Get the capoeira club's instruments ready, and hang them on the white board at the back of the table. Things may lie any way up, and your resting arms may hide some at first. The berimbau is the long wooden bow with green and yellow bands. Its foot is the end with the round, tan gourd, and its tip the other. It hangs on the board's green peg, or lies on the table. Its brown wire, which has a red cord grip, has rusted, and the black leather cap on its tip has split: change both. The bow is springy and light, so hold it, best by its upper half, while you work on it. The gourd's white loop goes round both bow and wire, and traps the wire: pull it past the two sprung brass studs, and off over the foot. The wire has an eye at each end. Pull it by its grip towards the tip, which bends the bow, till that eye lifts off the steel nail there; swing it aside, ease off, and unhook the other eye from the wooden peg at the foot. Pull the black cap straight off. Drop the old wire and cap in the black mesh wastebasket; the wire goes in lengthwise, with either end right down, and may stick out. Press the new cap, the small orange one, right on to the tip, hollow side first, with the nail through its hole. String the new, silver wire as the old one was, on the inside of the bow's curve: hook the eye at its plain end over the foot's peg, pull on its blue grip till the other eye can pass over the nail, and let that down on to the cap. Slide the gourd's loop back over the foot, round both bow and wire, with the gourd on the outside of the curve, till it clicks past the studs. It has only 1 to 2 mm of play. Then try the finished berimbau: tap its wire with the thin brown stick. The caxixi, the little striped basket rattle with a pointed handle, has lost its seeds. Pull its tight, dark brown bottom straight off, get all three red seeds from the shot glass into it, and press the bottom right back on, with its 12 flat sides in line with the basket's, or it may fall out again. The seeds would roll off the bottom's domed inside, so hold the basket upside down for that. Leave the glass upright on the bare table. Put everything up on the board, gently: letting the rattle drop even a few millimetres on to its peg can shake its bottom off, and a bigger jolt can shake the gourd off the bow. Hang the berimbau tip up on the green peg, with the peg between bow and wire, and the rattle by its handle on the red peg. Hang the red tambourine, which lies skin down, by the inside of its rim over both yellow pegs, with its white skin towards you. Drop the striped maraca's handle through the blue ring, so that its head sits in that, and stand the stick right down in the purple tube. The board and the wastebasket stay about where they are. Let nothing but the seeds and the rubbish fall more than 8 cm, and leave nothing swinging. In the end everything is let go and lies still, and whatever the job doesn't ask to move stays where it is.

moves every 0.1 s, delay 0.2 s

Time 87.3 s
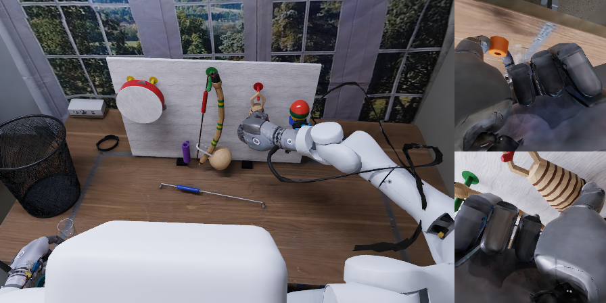C546 R523672447508525596600503492080e605639326 L395728373534587535429499571019e377646245

L571499505501505499490e509524510
L572499507500504498490
L572499508500504498490
L573498509500505498490
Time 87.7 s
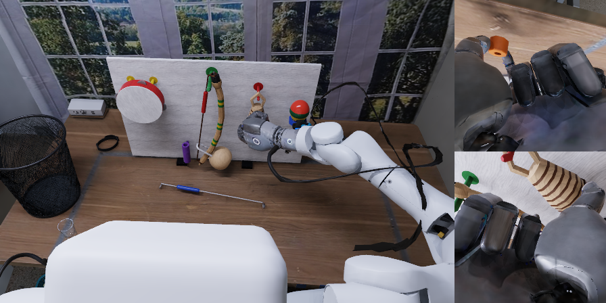C546 R523672447508525596600503492080e605639326 L421728374536587534434499575019e380653249

L573498509500505498490
L574498510501505498490
L574498511501505498490
L574499511500504498490
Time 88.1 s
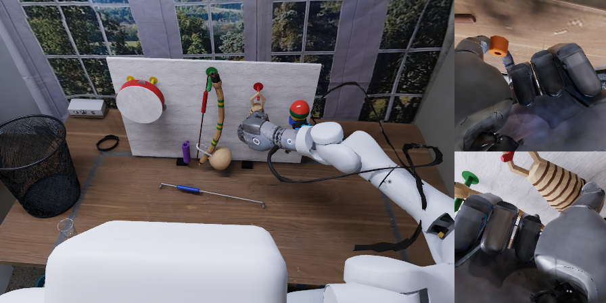C546 R523672447508525596600503492080e605639326 L448728377538587532438498578019e387666258

L573499512500504499490
L574499512500504498490
L574498512500504498490
L573499513500505499490
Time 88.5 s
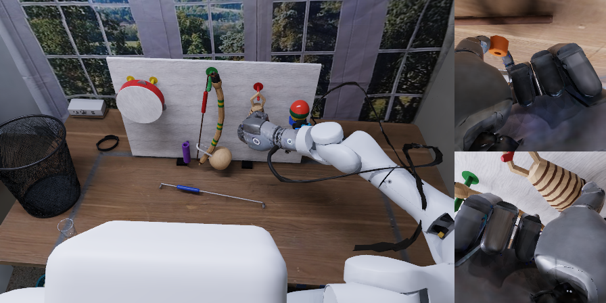C546 R523672447508525596600503492080e605639326 L475728381540587530442498581019e401680270

L573498514500505499490
L570498515501504499490
L569498515501503499490
L568499515500503500490
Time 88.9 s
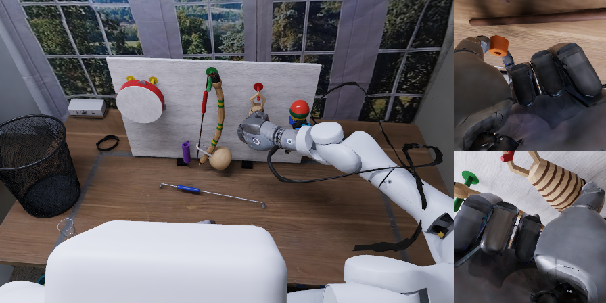C546 R523672447508525596600503492080e605639326 L503728385542586528446499584019e420688283

L568498516500503500490
L550508512e546497508
L532520508501502500490e532496497
L511527501
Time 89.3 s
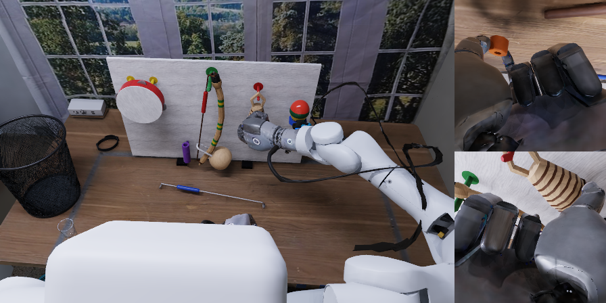C546 R523672447508525596600503492080e605639326 L528728391544586528449498586019e438689291

L501524498
L499512499
L500505499
L500501500499500500526
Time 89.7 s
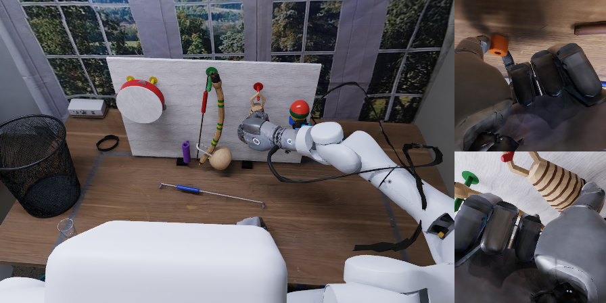C546 R523672447508525596600503492080e605639326 L530736391543586527450498586019e444688290

L500501500499500500527
L500501500500500500518
hold
hold
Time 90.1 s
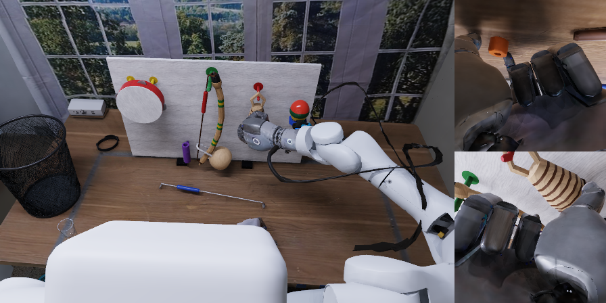C546 R523672447508525596600503492080e605639326 L530736391543586527450498586039e444688290

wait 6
L495489496
L489478493
L480475500499503505500
L473478508498507510500
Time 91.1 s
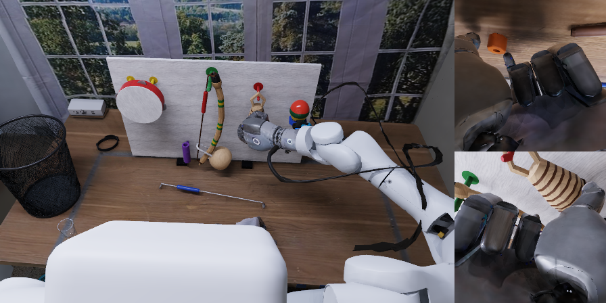C546 R523672447508525596600503492080e605639326 L528732390543586527450499586040e440688293

L465483529498513518500
L461489543497517524500e456480574
L456490553498518526482e460471571
L457492553498518526482
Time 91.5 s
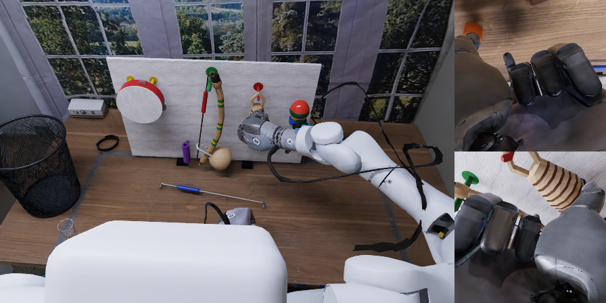C546 R523672447508525596600503492080e605639326 L516730397525596513466496594040e427684309

L455494551497518527495
L455493552497518527500
L455493552497517526500
L454494551497517526500
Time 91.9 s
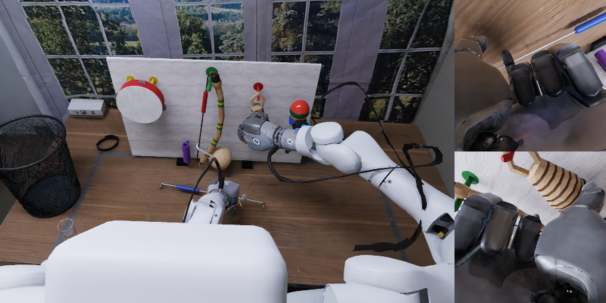C546 R523672447508525596600503492080e605639326 L501729414491600504495495600023e416671333

L458494547497516524500
L462494544497514523500
L471495533498510517500
L479495524499507512500
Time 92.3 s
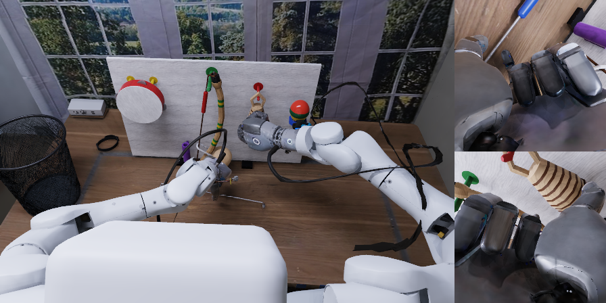C546 R523672447508525596600503492080e605639326 L485729432459591505519504598023e413657347

L489498512499504506500
L496499505
hold
hold
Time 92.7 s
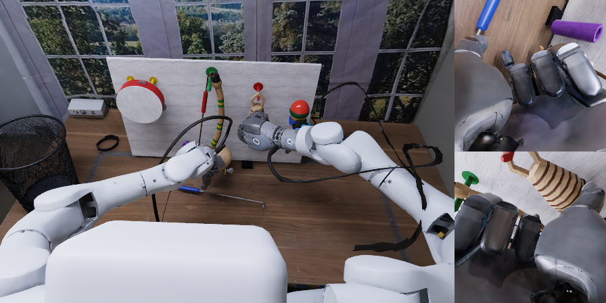C546 R523672447508525596600503492080e605639326 L480728438451587506525507597023e415651352

hold
L495504494500499501500
L490508489500498501500
L485516491
L484522496
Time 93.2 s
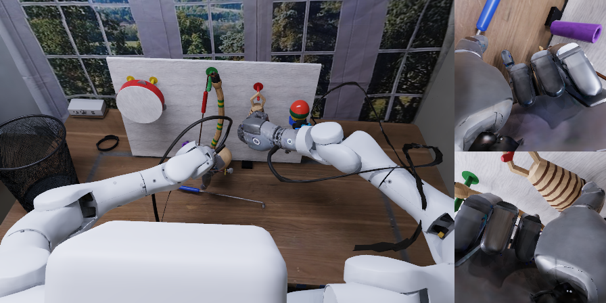C546 R523672447508525596600503492080e605639326 L479729437450586506524507597023e414651351

L486519499
L489514499
L494510499
L496509499
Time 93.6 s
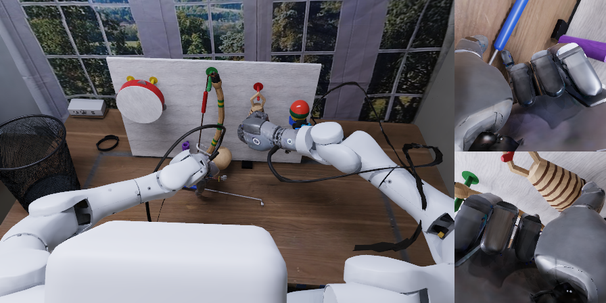C546 R523672447508525596600503492080e605639326 L474735436450586506523507597023e412653350

L497506499
L498503499
L500502499500500500477
L500503499500500500477
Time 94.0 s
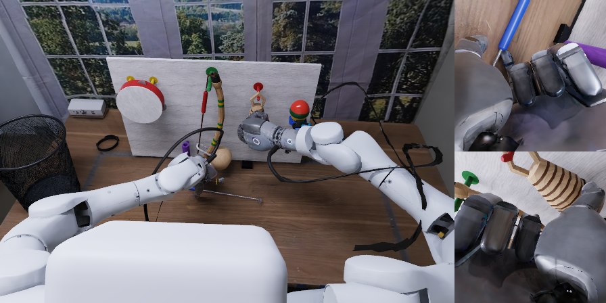C546 R523672447508525596600503492080e605639326 L473737436450586506523507597023e412654349

L499502499
hold
hold
hold
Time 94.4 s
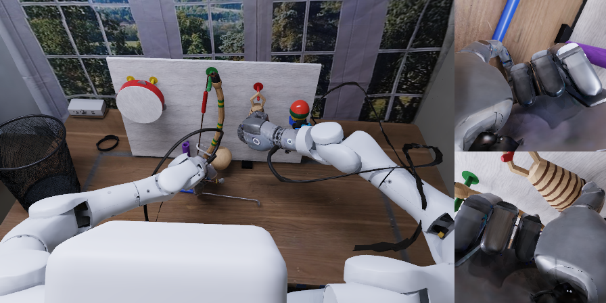C546 R523672447508525596600503492080e605639326 L473737436450586506523507597000e412654349

L500501500500500500523
L500501500500500500523
L499503497499499500515
L499502498
hold
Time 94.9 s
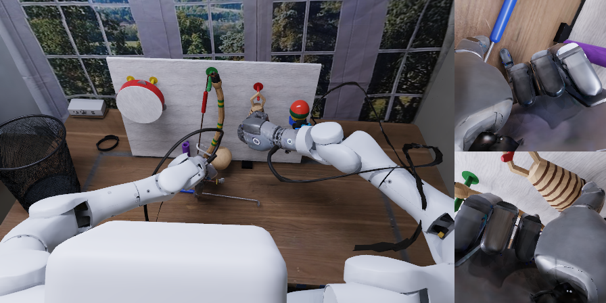C546 R523672447508525596600503492080e605639326 L473737436450586506523507597021e412654349

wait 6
L503494499
L507487499
L512480500
L515475503
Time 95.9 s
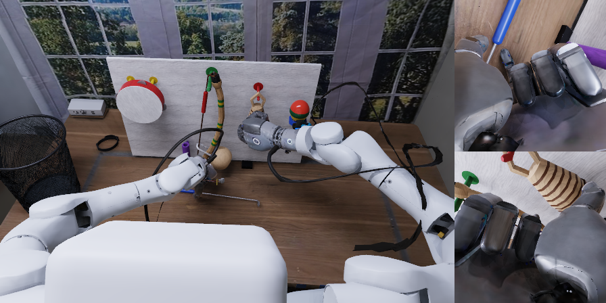C546 R523672447508525596600503492080e605639326 L473737434449586504522509597021e412654349

L514477504
L511480504
L507487504
L504492504
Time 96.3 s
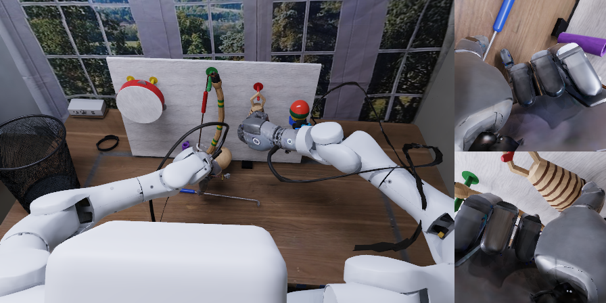C546 R523672447508525596600503492080e605639326 L477730434449586504522509597021e413652350

L502495503
L502495503
L502495503
L501495504
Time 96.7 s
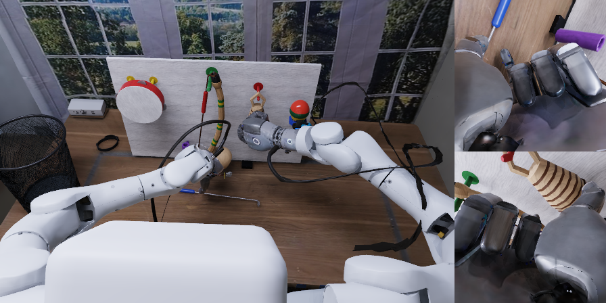C546 R523672447508525596600503492080e605639326 L479729434450586505523508597021e413652351

L501495504
L501495504
L502496503
L502496503
L501497503
L501497503
L501497502
L501497502
L501497502
L501497502
L501497502
L501497502
L500498502
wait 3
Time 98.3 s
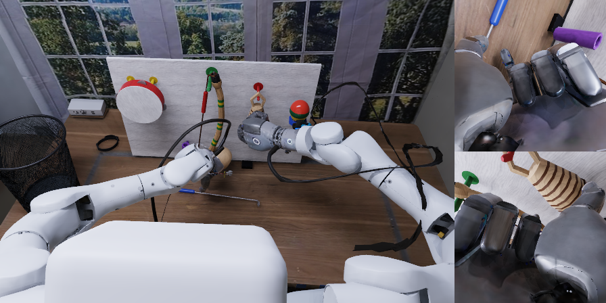C546 R523672447508525596600503492080e605639326 L479728435450586505523508597022e413652351

L495507501501498500500
L491514501501496500500
L487520498499496501500
L487521497
L492516498
L494512498
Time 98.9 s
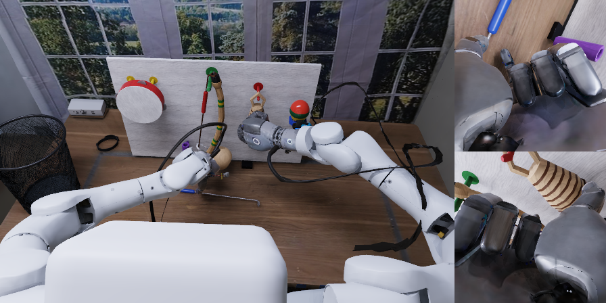C546 R523672447508525596600503492080e605639326 L475733436450586504518506598022e413653350

L496510498
L497509498
L498507497
L500505497
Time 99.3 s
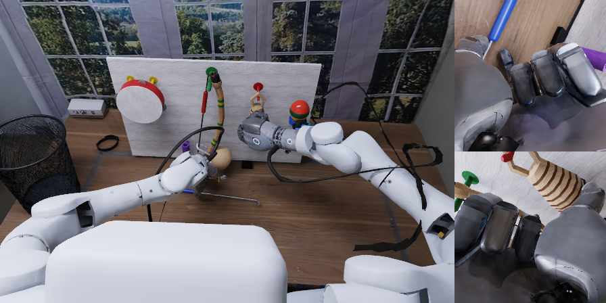C546 R523672447508525596600503492080e605639326 L473736436449586504518506598022e413654349

L500504497500500500477
L500504497500500500477
L501504497
L500503498
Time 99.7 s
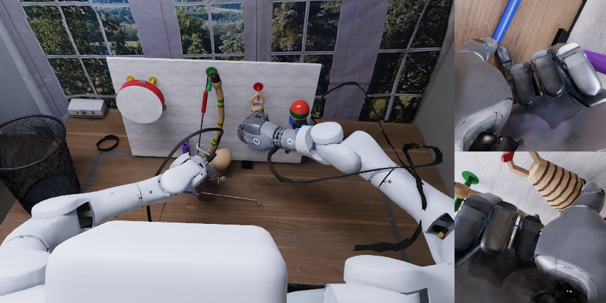C546 R523672447508525596600503492080e605639326 L473737436449586504518506598000e413654349

L500502499
L500502498
L500502498
L500502498
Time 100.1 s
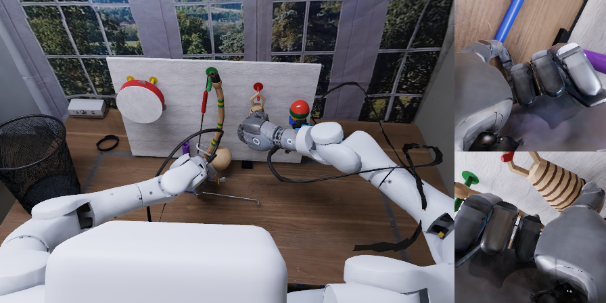C546 R523672447508525596600503492080e605639326 L473737436450586504518506598000e413655349

L500502498
L500502498
L500502499
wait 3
L500499500500500500529
L500497500500500500529
L500492500500500500517
L500489500
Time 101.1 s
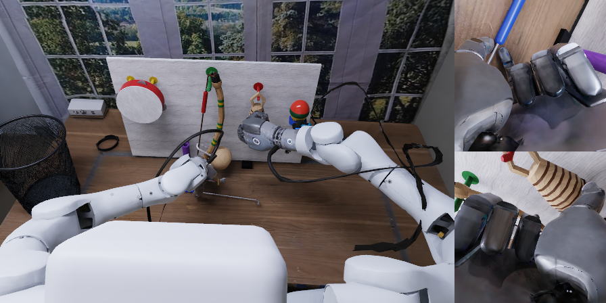C546 R523672447508525596600503492080e605639326 L473737435449586504518507598025e413655349

L497487502
L495487503
L489490504
L486494503500499500500
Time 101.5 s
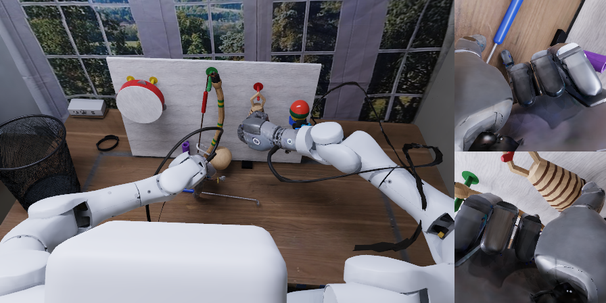C546 R523672447508525596600503492080e605639326 L472734435449586503518507598026e411654349

L484495504
L486496503
L492496502
L498497502
